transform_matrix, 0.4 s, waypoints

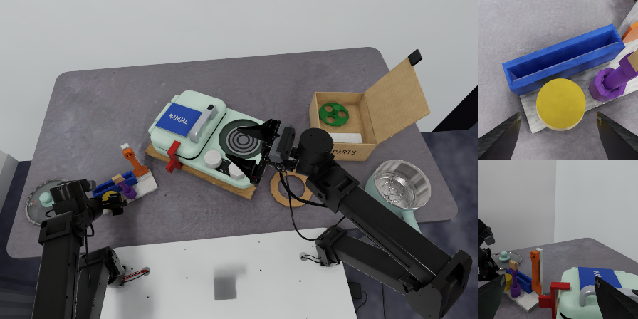R 216 -63 309, 43 90 -3, 90 -43 0, 75. L 200 335 77, 58 4 -81, 5 -100 -2, 65. Camera -146 -44 865, 50 -3 -87, -9 -100 -1
right matrix: 0.018 0.902 0.431 0.216 0.030 -0.432 0.902 -0.063 0.999 -0.004 -0.035 0.309; gripper: 0.075
left matrix: 0.811 0.047 0.584 0.200 0.028 -0.999 0.041 0.335 0.585 -0.017 -0.811 0.077; gripper: 0.065

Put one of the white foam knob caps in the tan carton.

right matrix: 0.018 0.902 0.431 0.216 0.029 -0.432 0.902 -0.063 0.999 -0.004 -0.034 0.309; gripper: 0.076
left matrix: 0.821 0.047 0.568 0.182 0.039 -0.999 0.027 0.331 0.569 0.000 -0.822 0.093; gripper: 0.066
